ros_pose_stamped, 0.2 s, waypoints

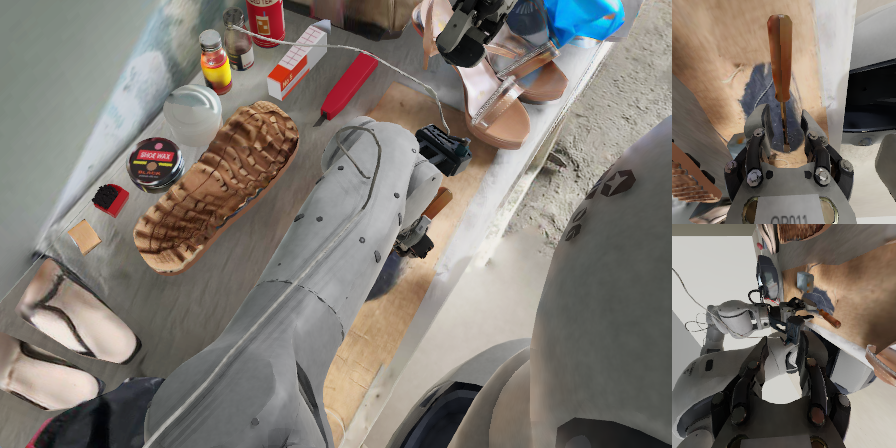R 357 -279 194, 12 89 -43, -6 -43 -90, 37. L 306 -121 20, -4 -25 -97, -99 14 1, 39. Camera 142 262 869, 26 -37 -89, -82 -57 0
right_pose: {position: {x: 0.3570, y: -0.2787, z: 0.1938}, orientation: {x: -0.844, y: 0.058, z: -0.034, w: 0.533}}
right_gripper: {position: 0.0373}
left_pose: {position: {x: 0.3057, y: -0.1207, z: 0.0196}, orientation: {x: 0.651, y: -0.749, z: 0.080, w: 0.097}}
left_gripper: {position: 0.0394}

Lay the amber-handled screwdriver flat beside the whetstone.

right_pose: {position: {x: 0.3567, y: -0.2788, z: 0.1938}, orientation: {x: -0.844, y: 0.058, z: -0.033, w: 0.533}}
right_gripper: {position: 0.0380}
left_pose: {position: {x: 0.3072, y: -0.1218, z: 0.0414}, orientation: {x: 0.649, y: -0.750, z: 0.084, w: 0.098}}
left_gripper: {position: 0.0400}
